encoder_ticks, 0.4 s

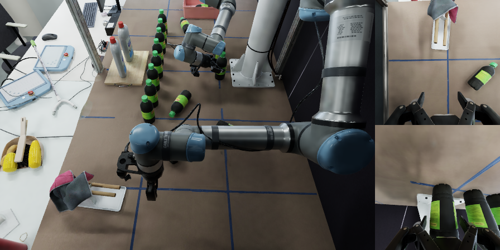R joints 22 -18 54 -141 146 19, 197 50 92, -83 -26 -50, 30 -95 0, 88. L joints -91 -91 -88 -93 -135 1, 505 852 214, 2 2 -100, -2 -100 -2, 88. Camera 381 1143 993, 2 -58 -81, -100 -2 0
2295,1844,2657,447,3712,2265,88,1009,1015,1044,995,510,2056,88

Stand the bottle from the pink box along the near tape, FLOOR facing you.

2321,1792,2708,543,3767,2354,88,1009,1015,1044,995,510,2056,88
